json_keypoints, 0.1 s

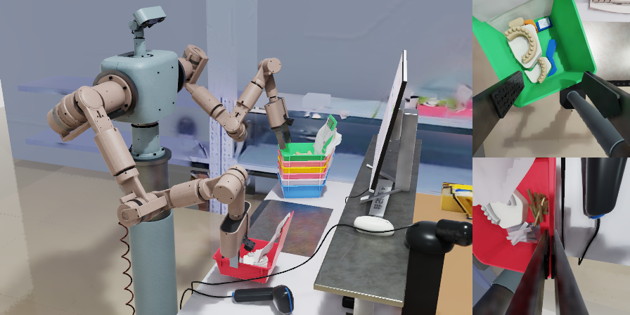R 468 -326 83, -10 21 -97, -1 -98 -21, 1. L 428 401 231, 31 -4 -95, -2 -100 4, 82. Camera 941 -1619 924, -32 88 -34, 94 34 0
{"right": {"points": [479.9, -351.8, 200.2, 468.1, -316.0, 85.7, 468.0, -336.8, 81.2]}, "left": {"points": [391.4, 406.0, 345.0, 427.2, 350.3, 232.7, 429.0, 451.8, 228.9]}}

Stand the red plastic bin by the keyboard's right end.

{"right": {"points": [480.3, -351.7, 194.9, 468.3, -316.6, 80.4, 468.2, -336.1, 76.1]}, "left": {"points": [391.3, 406.2, 345.2, 427.3, 350.9, 232.9, 429.0, 451.7, 229.2]}}
